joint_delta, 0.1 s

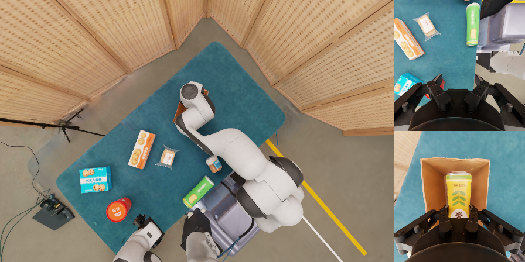R joints 3 24 -8 -110 4 133 8, 623 -299 134, -1 -1 -100, -87 -50 1, 46. L joints -1 -40 0 -154 -1 112 45, 324 240 297, -3 -1 -100, -100 1 3, 85. Camera 468 -185 1191, 3 -3 -100, -68 -73 0

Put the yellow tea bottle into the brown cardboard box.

R487561514508516555490489
